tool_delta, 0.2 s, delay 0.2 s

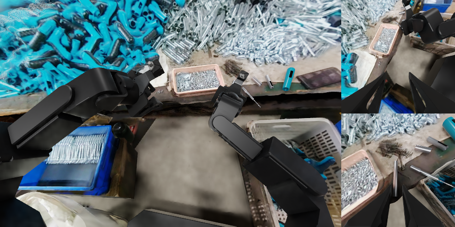R 191 534 385, 31 62 72, 86 15 -49, 24. L -76 376 272, 50 77 39, 42 17 -89, 51. Camera 1149, -7 86 50, 100 8 0

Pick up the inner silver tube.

R491503505499498500495 L500500500500500500501
